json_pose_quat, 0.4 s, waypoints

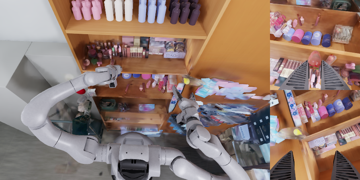R 368 -283 491, 93 -3 -36, 15 94 32, 119. L 565 143 434, 72 -8 -69, -4 99 -16, 36. Camera -119 4 1270, 52 1 -85, 4 -100 2
{"right": {"position": [0.368, -0.283, 0.491], "rotation": [0.558, 0.154, 0.810, 0.088], "gripper": 0.119}, "left": {"position": [0.565, 0.143, 0.434], "rotation": [0.390, -0.048, 0.917, -0.064], "gripper": 0.036}}

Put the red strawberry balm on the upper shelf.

{"left": {"position": [0.611, 0.123, 0.443], "rotation": [0.395, -0.006, 0.915, -0.081], "gripper": 0.033}}
